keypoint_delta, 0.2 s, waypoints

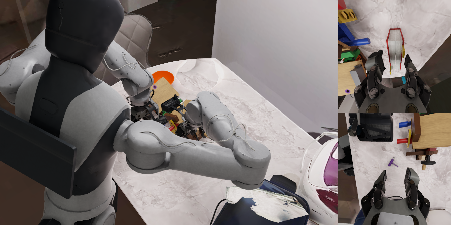R 51 1224 1065, -28 91 31, 75 0 66, 53. L -117 1303 1175, 0 100 0, -76 0 -65, 54. Camera 1398, 0 72 69, 100 0 0

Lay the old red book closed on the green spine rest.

R500500500497500497504500503 L500504500496501498503500504
